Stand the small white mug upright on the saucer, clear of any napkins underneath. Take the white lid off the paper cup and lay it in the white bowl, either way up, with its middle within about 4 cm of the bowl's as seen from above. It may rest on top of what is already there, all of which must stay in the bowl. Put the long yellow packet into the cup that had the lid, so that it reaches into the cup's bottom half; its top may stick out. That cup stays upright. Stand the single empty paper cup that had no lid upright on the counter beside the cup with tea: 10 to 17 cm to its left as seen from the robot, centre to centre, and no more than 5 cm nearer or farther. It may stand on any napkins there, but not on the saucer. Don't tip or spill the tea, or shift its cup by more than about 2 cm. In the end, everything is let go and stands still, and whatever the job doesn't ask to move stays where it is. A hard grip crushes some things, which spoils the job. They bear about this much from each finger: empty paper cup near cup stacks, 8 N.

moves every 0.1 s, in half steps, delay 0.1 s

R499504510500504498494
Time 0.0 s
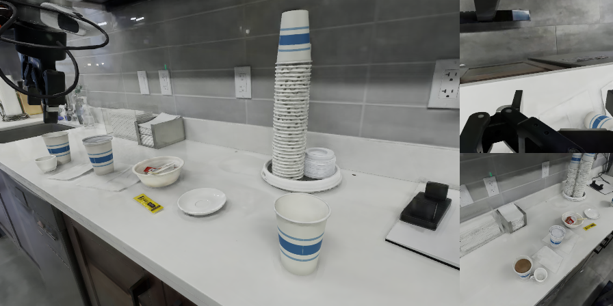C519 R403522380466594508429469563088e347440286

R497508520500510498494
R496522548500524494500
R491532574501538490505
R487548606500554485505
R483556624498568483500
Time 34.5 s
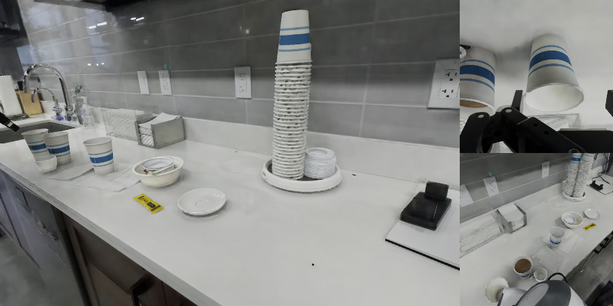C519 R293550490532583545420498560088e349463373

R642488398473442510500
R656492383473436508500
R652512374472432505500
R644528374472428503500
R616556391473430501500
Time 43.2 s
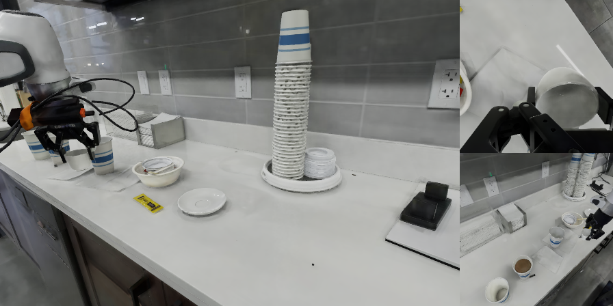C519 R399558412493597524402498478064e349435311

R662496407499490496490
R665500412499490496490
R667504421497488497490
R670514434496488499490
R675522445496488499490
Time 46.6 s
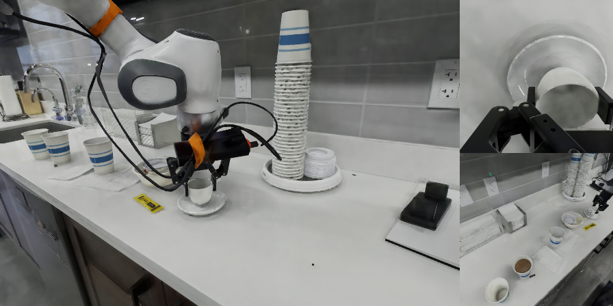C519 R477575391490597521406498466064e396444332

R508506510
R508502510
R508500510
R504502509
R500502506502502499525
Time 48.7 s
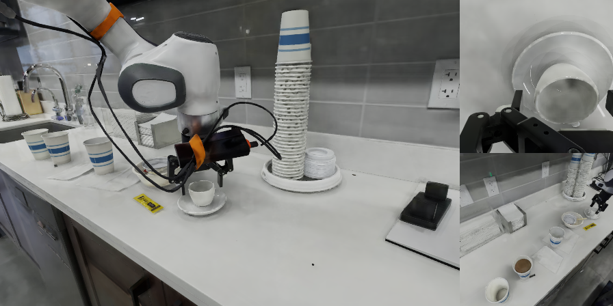C519 R478573393493597523406501466089e394443332

R415420493503480505500
R372444486502468507500
R341468484504458507500
R343506485508454508500
R357536484508452508500
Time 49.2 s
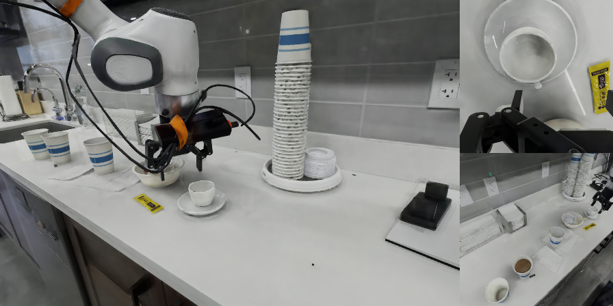C519 R460565394486596524414501449089e385439328

R397558482506458508500
R436572486506464508500
R469560492505474503463
R490550498503482503463
R501532502502490500466
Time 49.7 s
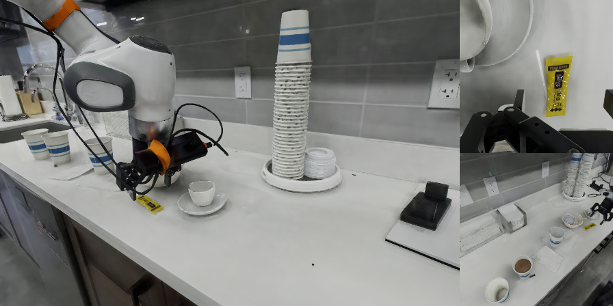C519 R446575392477594524426500432081e383438327

R505514505500494500476
R506502508500498500485
R506496508500498500494
R506496508
R506496508
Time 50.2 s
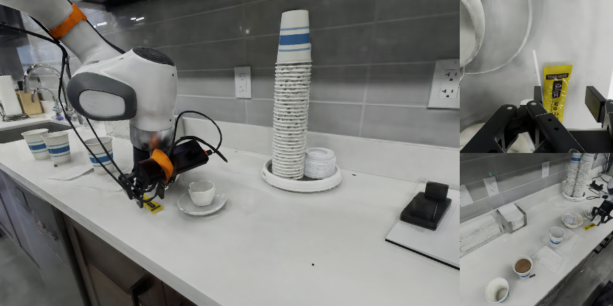C519 R446579391476594524429499430052e385439329

R506496508
R503498505
hold
hold
hold
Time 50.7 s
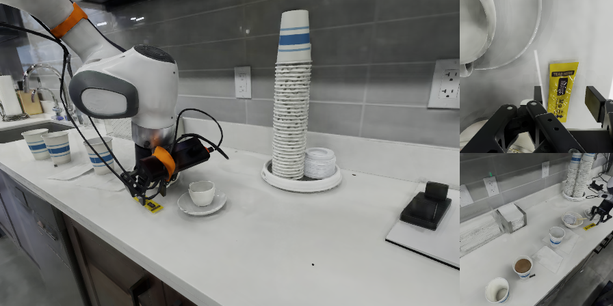C519 R447578392477594524429500430051e385439329

hold
hold
hold
hold
hold
hold
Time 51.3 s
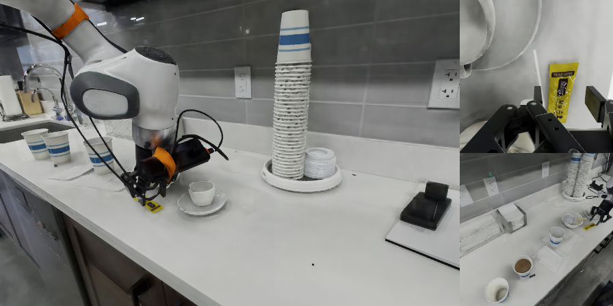C519 R447578392476594524429500429051e386439329

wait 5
R500504500
R498510501
R495512503
R495518503
R497522503
R497522503
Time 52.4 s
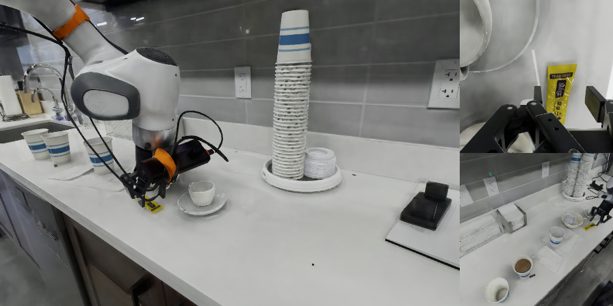C519 R446579392475594523429499429051e386439330

R499522506
R502522507
R504520507
R506520510
R506518510
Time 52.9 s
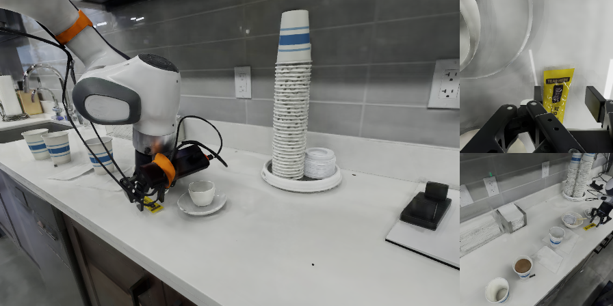C519 R445581391474594522429497429051e388440330

R506518510505502495500
R508518510505502495500
R508518510505502495500
R505518512505500495500
R505518512505500495500
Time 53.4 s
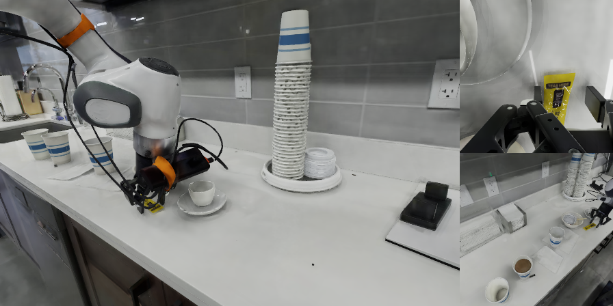C519 R446583391474594522429497430051e389440331

R505516512505500495500
R505516512505500495500
R505518512505500495500
R505520512505500495500
R505520512505500495465
R506520510505500497465
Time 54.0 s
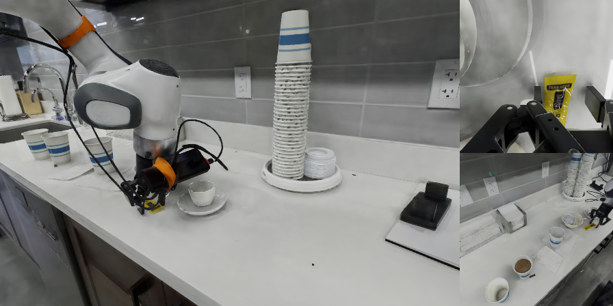C519 R446584391475594522429497430048e389441331

R502520509505500497468
R499522506504500499478
R496524501502498499486
R496524501502498499486
R500500500500500500487
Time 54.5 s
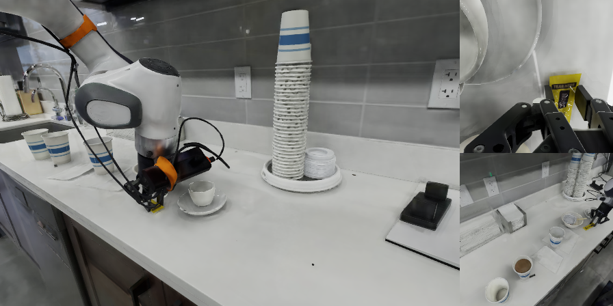C519 R447583392476594523429499430030e389440331

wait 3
R496486501
R491472502500498500490
R473432499496498493490
R456394495489498487490
R432352493481498479490
R410324487476498473490
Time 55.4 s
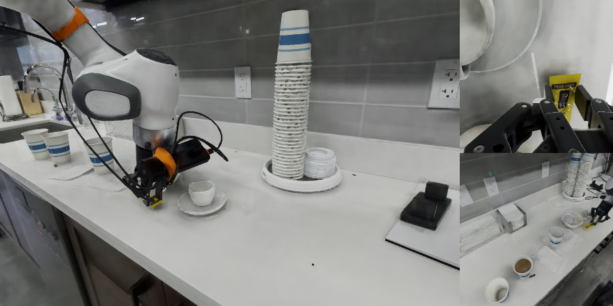C519 R446577393477595520430498429030e384439328

R391314491473498468490
R382318493470498463490
R374336509466500456490
R370356525462500453490
R369386553461498451490
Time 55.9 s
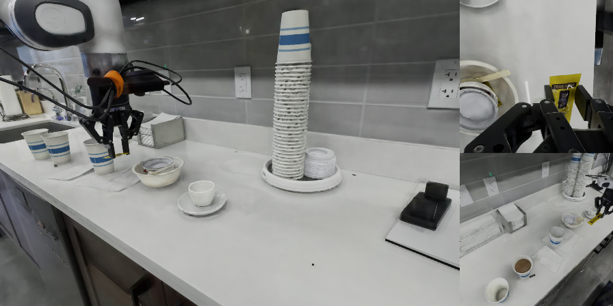C519 R425544397498600498432497427030e356434315

R371406577459498448490
R379432601459498448490
R386450622459498450490
R399468646458498452490
R413482664459500457490
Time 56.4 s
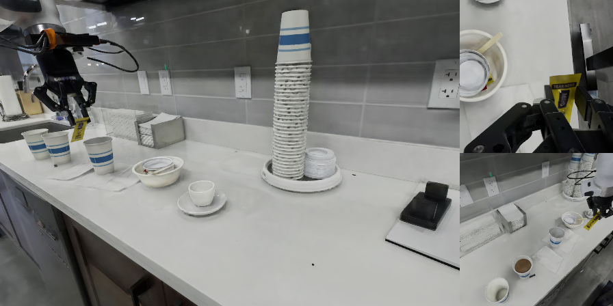C519 R401529412534590472435501424030e351436320

R445496637473502475490
R463512647474504479490
R476520653473506477490
R482522652471504474490
R478532649475504477490
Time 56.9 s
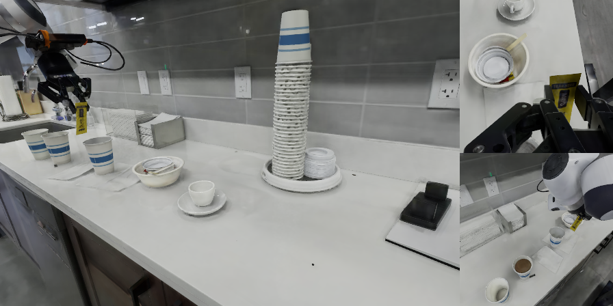C519 R394526432553574459437502422030e371442345

R485536616481506485490
R491528584486508490490
R493512552493508494490
R492496531499506498490
R491488518
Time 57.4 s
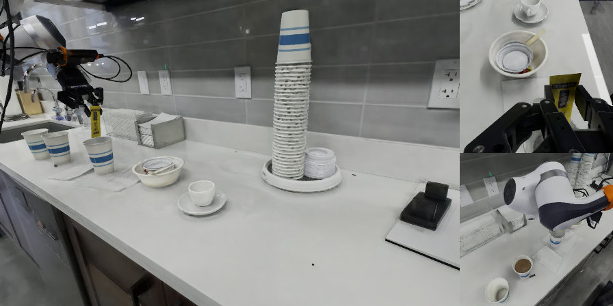C519 R394532449558564450436498424030e377460371

R491486512
R490488508
R488494507
R488496505
R493500504
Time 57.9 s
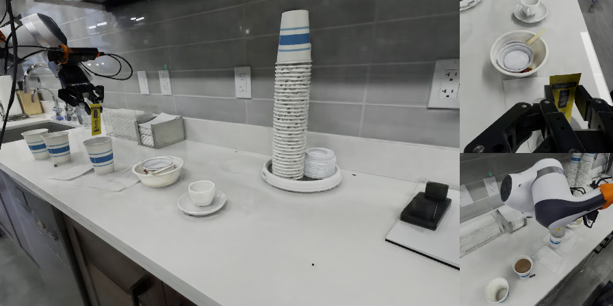C519 R392531450558565450435499424030e376461373

hold
R504502501
R506502500
R504500499
hold
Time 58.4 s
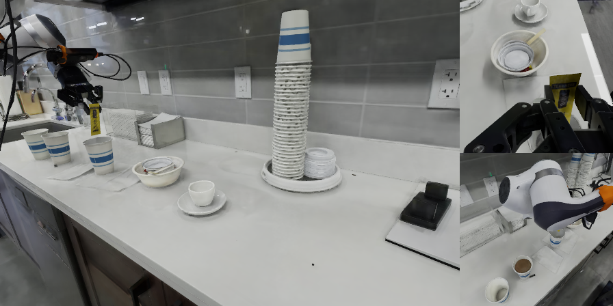C519 R392531450558564450435499424030e376462373

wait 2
R500510500
R500522500
R498550500500498500490
R498576501
R495598505
R494610507
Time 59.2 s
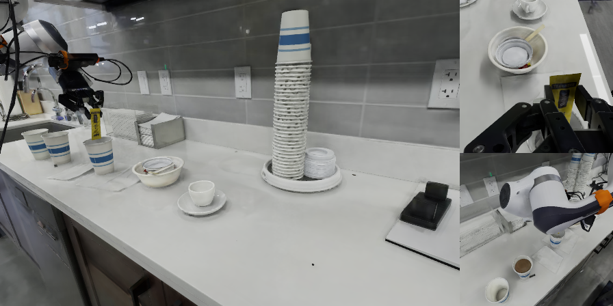C519 R392538450558564449435498424030e376464375

R494606507
R494600507
R494576507
R494554507
R497530505
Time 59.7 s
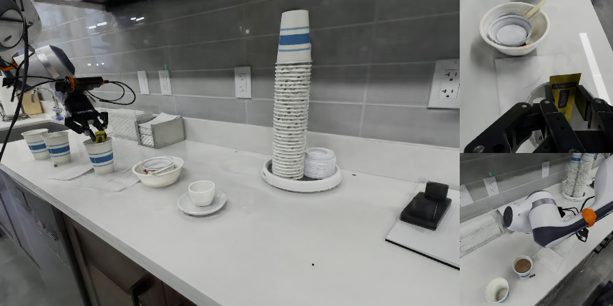C519 R391554451558563448435498424030e378469379

R497516505
R497508503
R497506503
R499506504504496499515
R499506504504496499515
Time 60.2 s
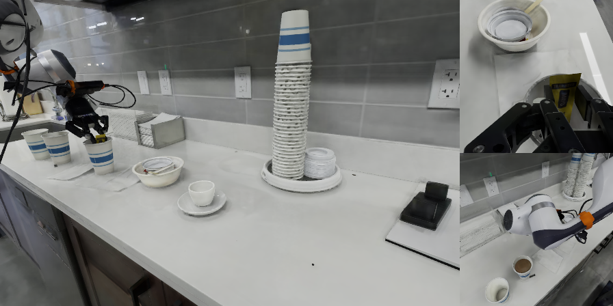C519 R391556451558564449435498424030e378470380

R500504500504498499514
R500500498502498499506
R501496496
R501494496
R501494496
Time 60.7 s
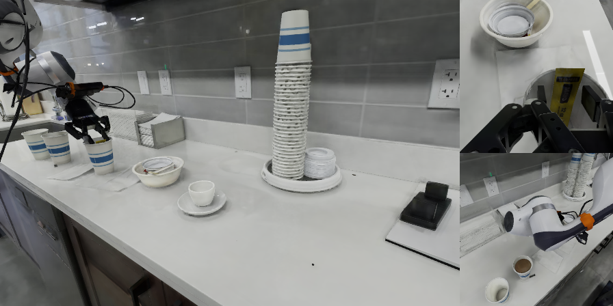C519 R391557452559564450436499423044e377470379

R500496498
hold
hold
hold
hold
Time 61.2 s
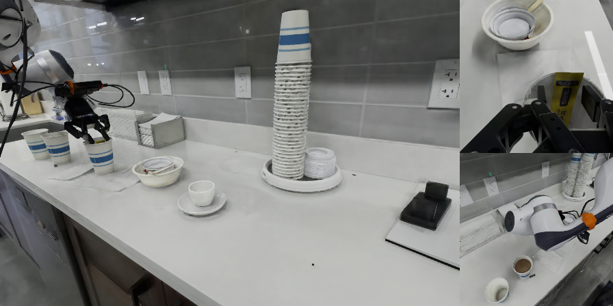C519 R391556451559564451436500423044e377469378

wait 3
R496488501
R496474501
R485436511
R477402517
R463386526
R453386529495502503500
R459412525493502504500
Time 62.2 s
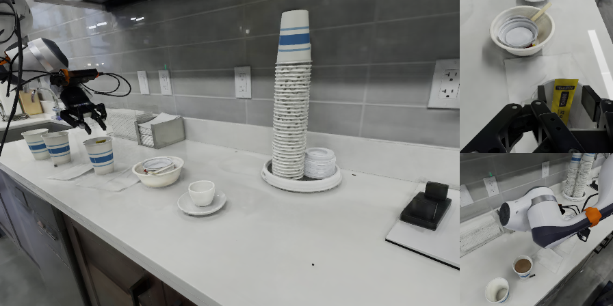C519 R388545455560564453437503423044e374467378

R468442519493502504500
R483472508492504506500
R493492502490504506500
R500504498490504506540
R501508496490504506540
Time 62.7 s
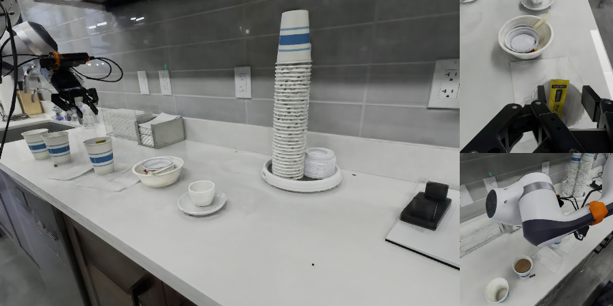C519 R384534458561564454437504422047e369467379

R499506496490504506540
R497504497492504506532
R496502499495504505524
R496502501497502503515
R498500501498502501506
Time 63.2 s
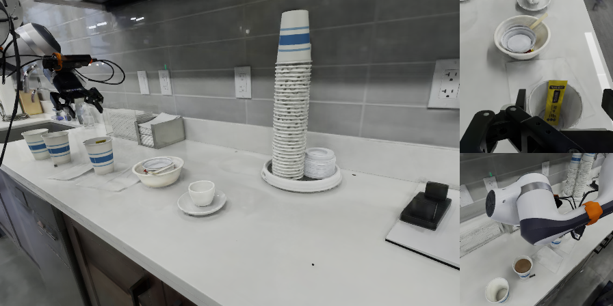C519 R384535457559564451436500423089e369469380

hold
hold
hold
hold
hold
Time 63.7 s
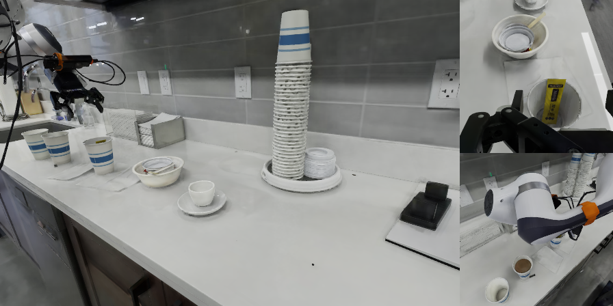C519 R383535458558564450436499423088e369470381

hold
hold
hold
hold
hold
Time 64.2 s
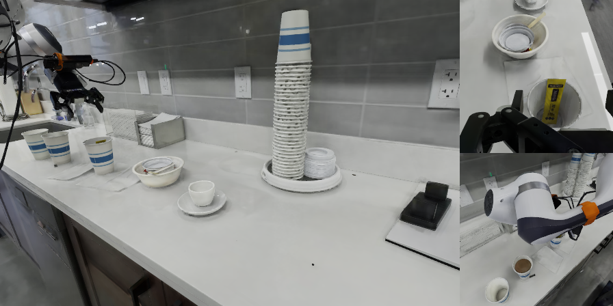C519 R383535458558564450436499423088e369470381

hold
hold
hold
hold
hold
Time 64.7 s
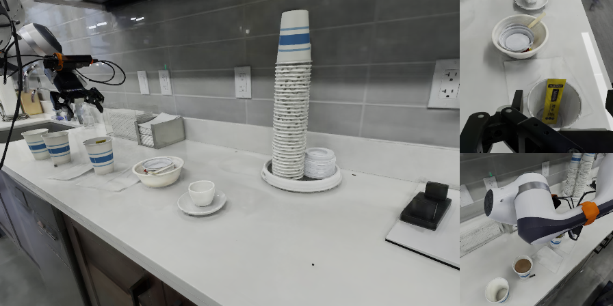C519 R383535458558564450436499423088e369470381

done
